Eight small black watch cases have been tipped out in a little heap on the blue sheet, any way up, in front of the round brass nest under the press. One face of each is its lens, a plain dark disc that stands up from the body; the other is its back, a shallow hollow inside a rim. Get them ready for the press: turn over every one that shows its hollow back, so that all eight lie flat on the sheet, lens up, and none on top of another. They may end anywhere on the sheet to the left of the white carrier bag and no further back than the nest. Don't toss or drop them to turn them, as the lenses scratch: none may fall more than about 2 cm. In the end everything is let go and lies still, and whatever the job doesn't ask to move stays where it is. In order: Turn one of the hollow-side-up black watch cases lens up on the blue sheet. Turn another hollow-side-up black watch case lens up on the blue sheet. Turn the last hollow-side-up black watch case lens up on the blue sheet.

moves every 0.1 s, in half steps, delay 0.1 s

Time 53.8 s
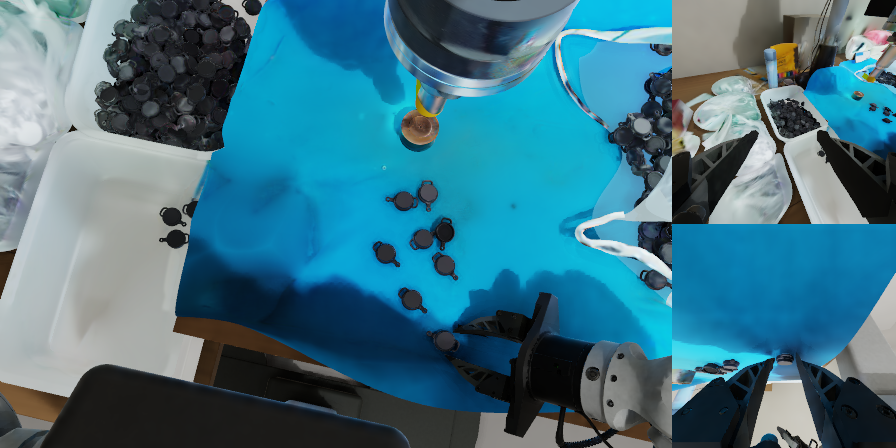C577 R530685258432570522469500405034e601582194 L399633308546558567583498444083e391635200

R502488500
R504482500
R504478500488510505500
R502476500478522509500
R504476500476524507500
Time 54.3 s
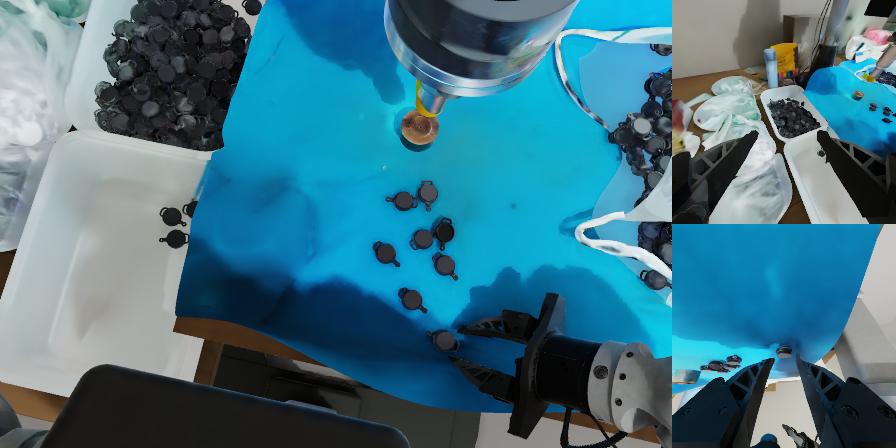C577 R531682257431569522463494407034e600580192 L399633308546558567583498444083e391635200

R502478498474524507500
R502486500455546515500
R500494500433568522500
R500500498427574522500
R500500498427574522500
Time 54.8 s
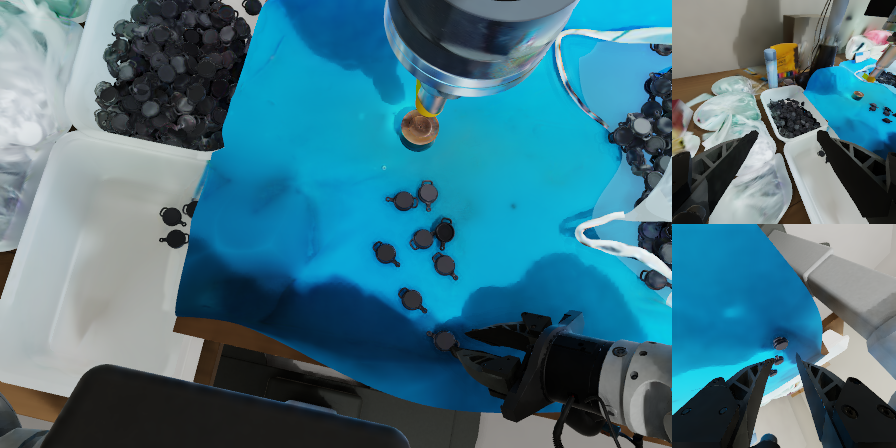C577 R532678258432569523433452444034e599577191 L399633308546558567583498444083e391635200

R500500498425574524500
R500500498427572524500
R500502498427572524500
R500502496427574524500
R500502496425574524500
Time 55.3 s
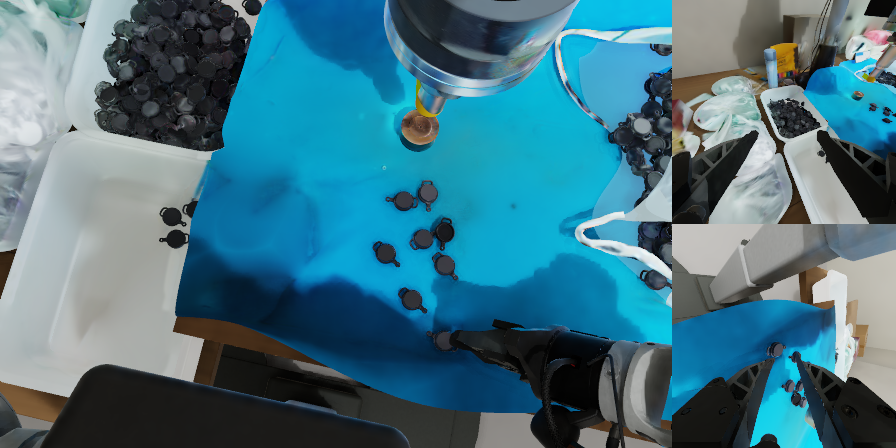C577 R531678258432569523440429537034e599577190 L399633308546558567583498444083e391635200

R500502494421576524500
R500500498421578524500
R500500496419580527500
R498500494419578527500
R500500494421576524500
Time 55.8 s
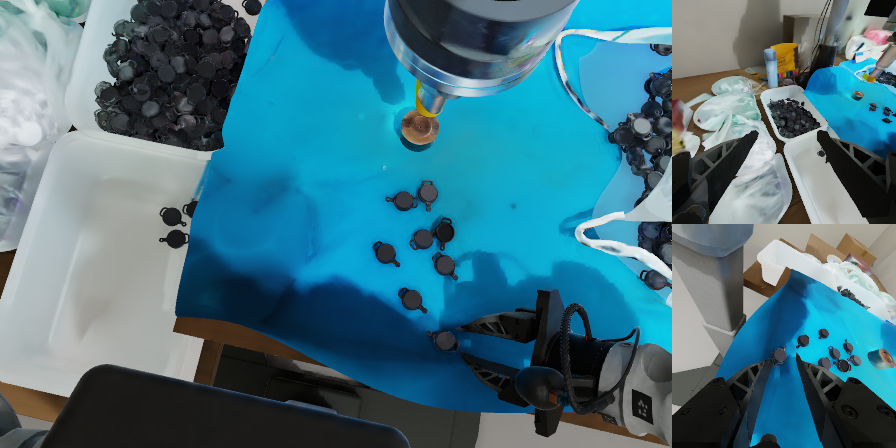C577 R532678258432569523505473596034e599577191 L399633308546558567583498444083e391635200

R500500496459540512500
R498500496492508502500
hold
hold
hold
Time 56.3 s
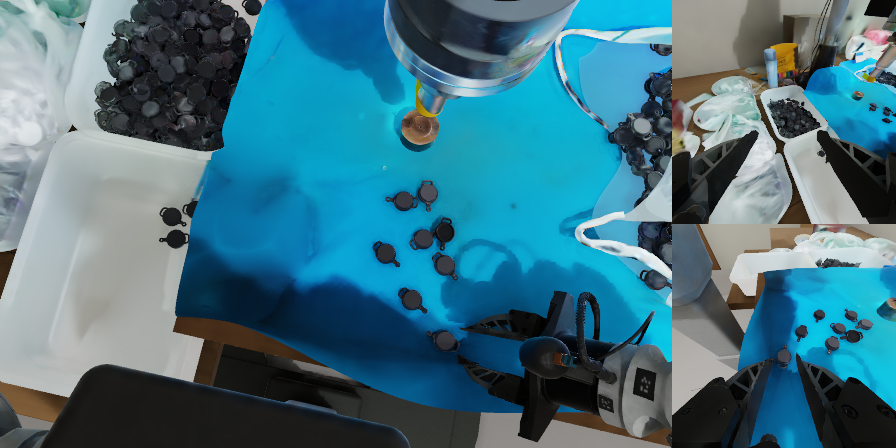C577 R531678257432570522531500595034e599577191 L399633308546558567583498444083e391635200

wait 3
R500498506500502502500e500502500
R497496522500510504500e502508500
R494490544502518508500e504516502
R492484565503526510500e504524504
R492482579503532512500e506530506
R491478591501538516500e507536510
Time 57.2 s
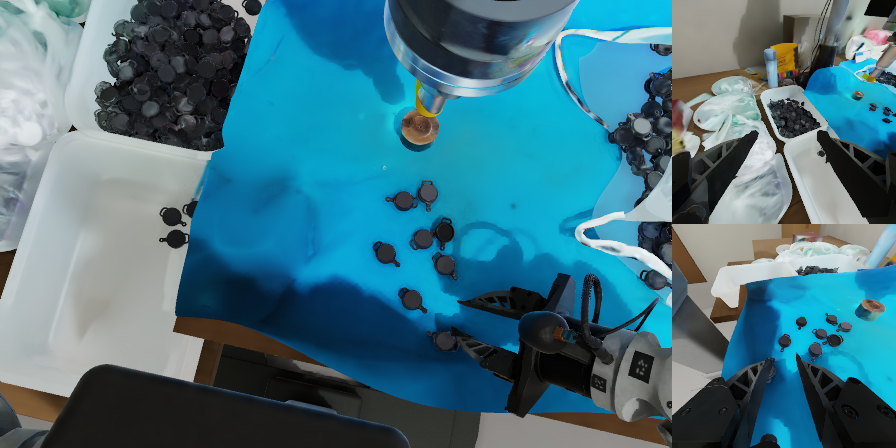C577 R530676267432565533545501589034e600580192 L399633308546558567583498444083e391635200

R495476594497540516500e509538514
R497478594495542516500e509538520
R499480592493542516500e510538528
R497488584487538517500e508538534
R496494574481534513500e508534542
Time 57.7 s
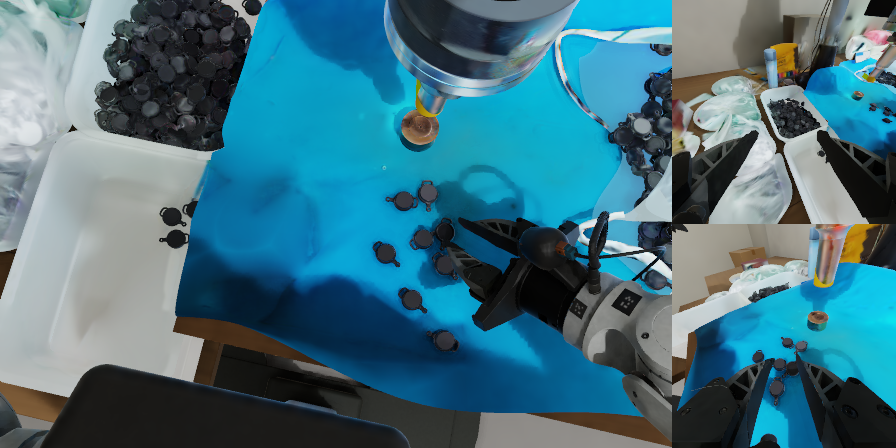C577 R529671290440558555574515565034e602589196 L399633308546558567583498444083e391635200

R493500560477532511500e507528546
R491502547474528507500e507520550
R488508533472522504500e505512554
R487510521472514500500e503502560
R490512507470510496500e503494558
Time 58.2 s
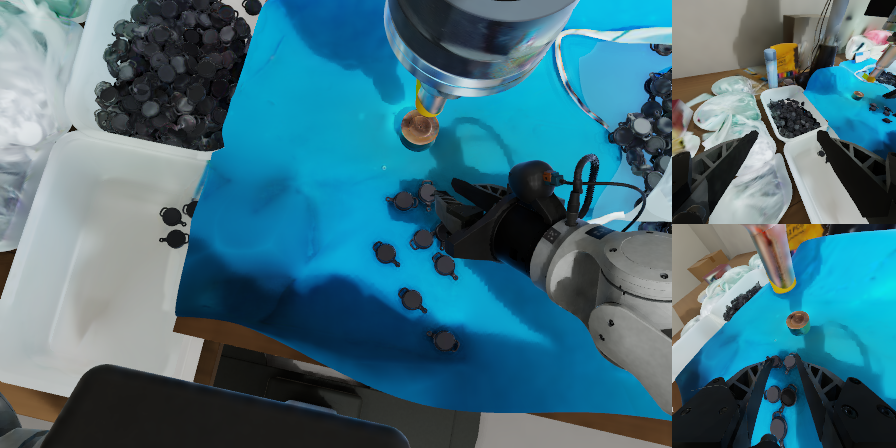C577 R527673301450568554586534537034e604595208 L399633308546558567583498444083e391635200

R494512496469508492500e501488556
R497512486469504488500e499482552
R501510480471500486500e497478548
R507504478475498485500e496474542
R511502477477498487500e496474534
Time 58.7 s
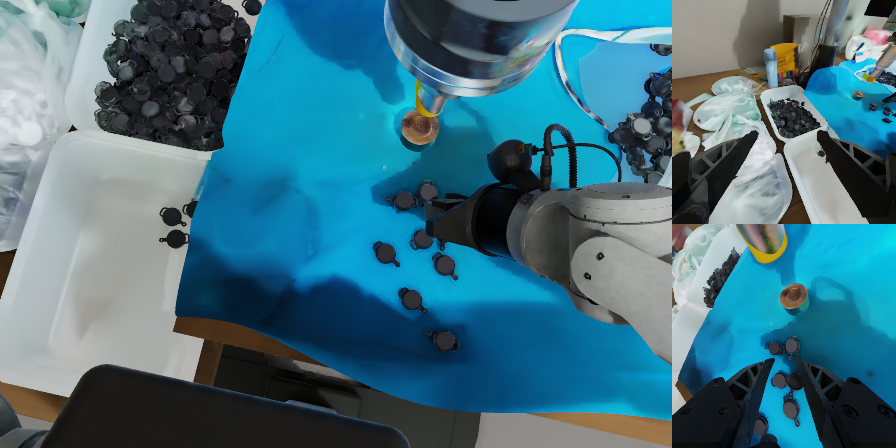C577 R526678297459585534591535522034e603591221 L399633308546558567583498444083e391635200

R513500479481498487500e496476528
R513498483485498489500e495478522
R509496487489496491500e497482516
R508496496496498494500e497490510
Re498494504
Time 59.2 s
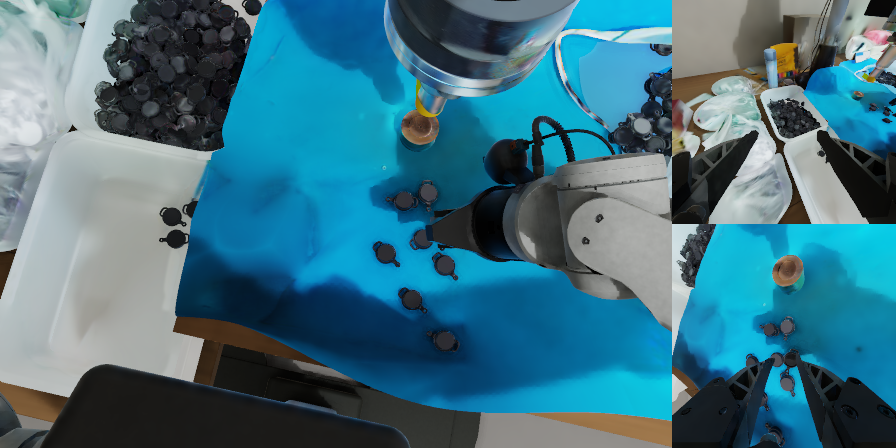C577 R529678292467592520594529519034e603586227 L399633308546558567583498444083e391635200

hold
hold
hold
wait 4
R498506498
R498514498500500498500
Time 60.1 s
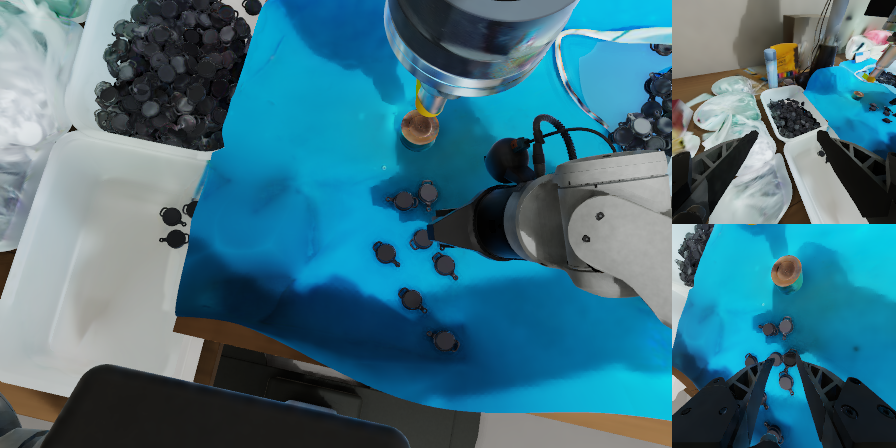C577 R529678292468592520594528519034e602586227 L399633308546558567583498444083e391635200

R500518496
R504520496
R504520496
R504520496
R504520496
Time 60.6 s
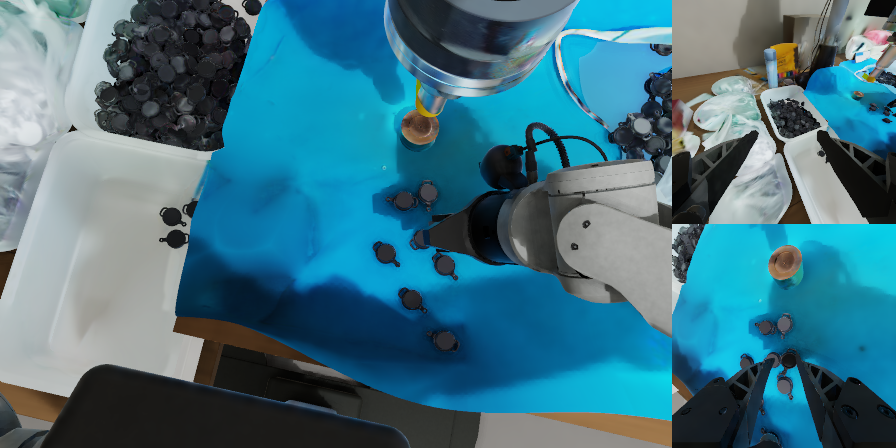C577 R529681291469593521594528519034e602586229 L399633308546558567583498444083e391635200

R502514496
R502510496
R502510498
R502508500500500498484
R502504500500500498484
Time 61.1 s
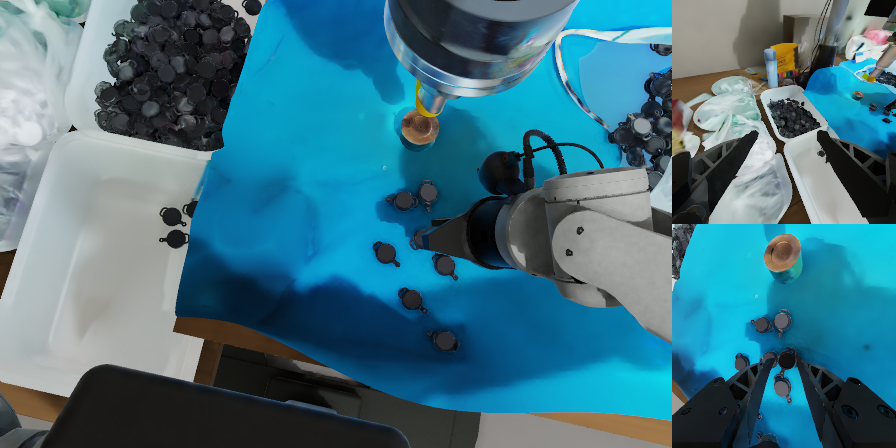C577 R529684291469593520594528519031e602587229 L399633308546558567583498444083e391635200

R502502500500500498490
R502502500500500500495
R500496498500500500495
R502492498500500500495
R502480500500500500505
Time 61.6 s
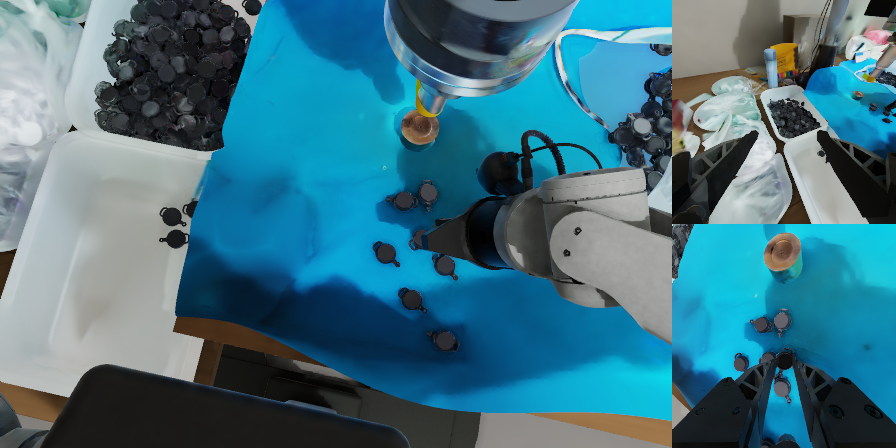C577 R529684291469593520594527519023e602587229 L399633308546558567583498444083e391635200

R502472502
R500468504
R500476502
R500488502
R502496502
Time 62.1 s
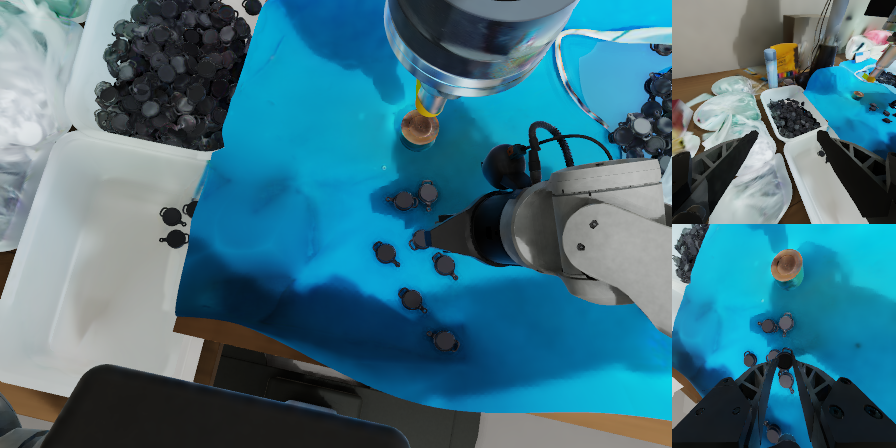C577 R529678291469593520594527519023e602586227 L399633308546558567583498444083e391635200

hold
hold
R508502498498488492500
R516504495497476484500
R520504499497472480500
R518504497497472480500
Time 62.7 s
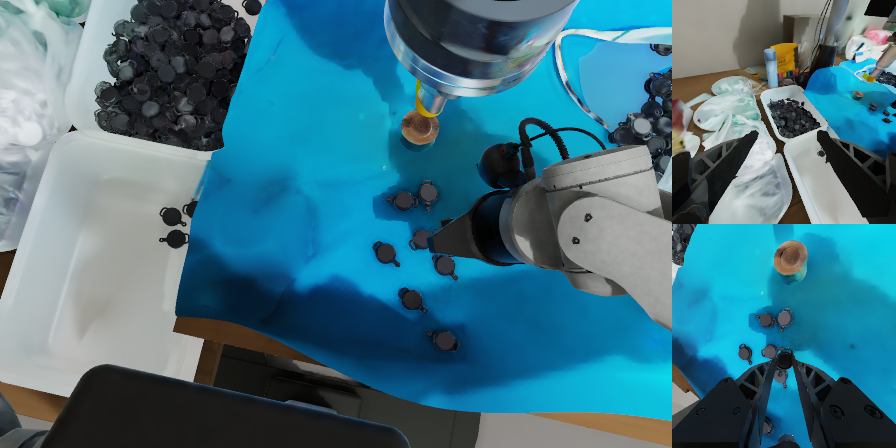C577 R531679289474595515593521529023e602584230 L399633308546558567583498444083e391635200

R518504497499472480500
R518506495497472480500
R518506495495472480500e482468539
R518506495497472480500e478460539
R524504497497472480500
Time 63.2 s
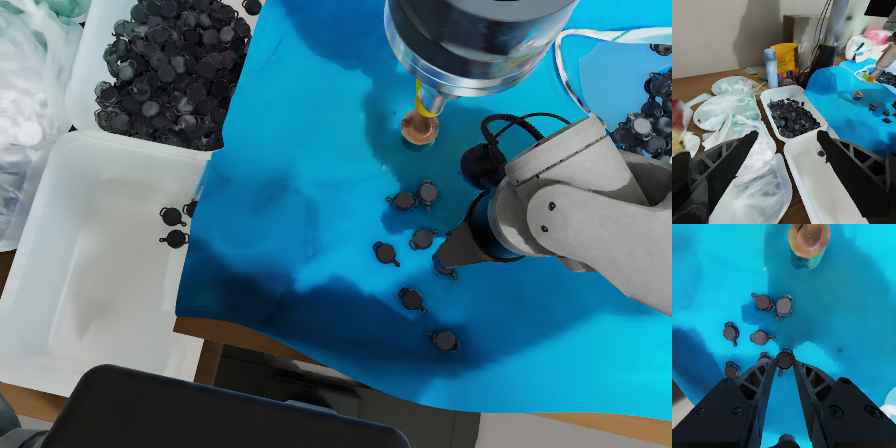C577 R535680288488599507585506552023e598580239 L399633308546558567583498444083e391635200

R522506493497472480500
R512514497499484488500e478470531
R502520498e478468529
R506512502
R506510502
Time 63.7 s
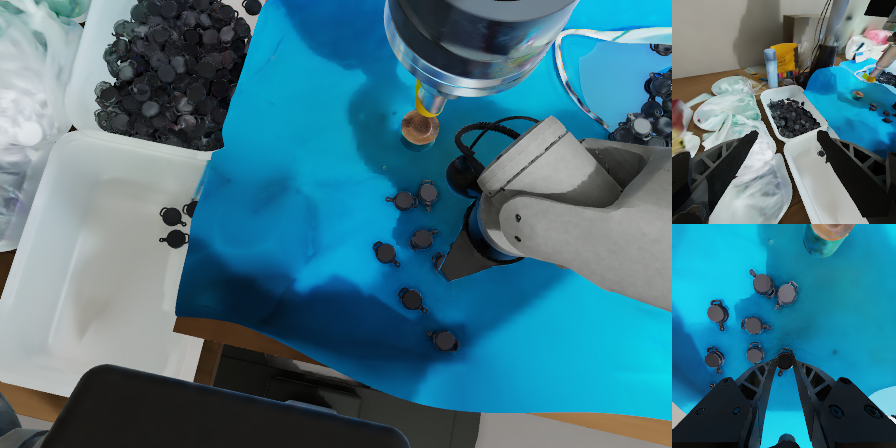C577 R538683287498600505577499564023e593573246 L399633308546558567583498444083e391635200

R502510502
R500510498e481472519
R500508498e475464521
R508500502500500498514
R504500502500500500512
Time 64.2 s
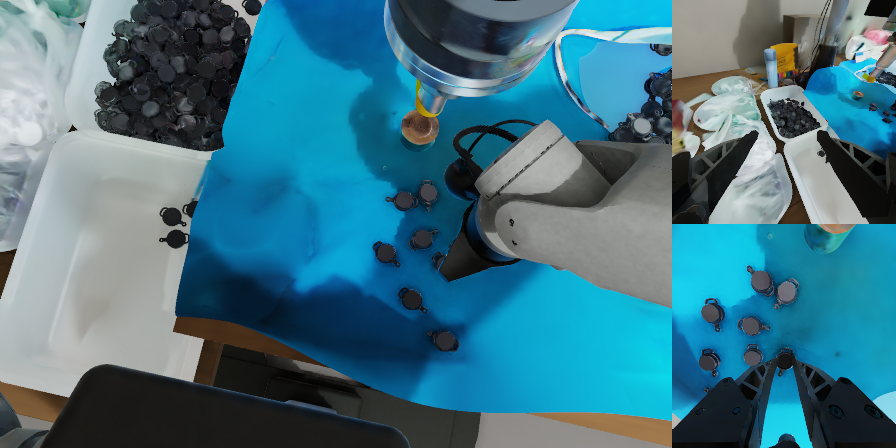C577 R538685287498600505576498564025e591569248 L399633308546558567583498444083e391635200

R502500502510504507508
R502500502523506517500e533506442
R500502494527508521500e540514424
R500502494527508521500
R500502494527508521500
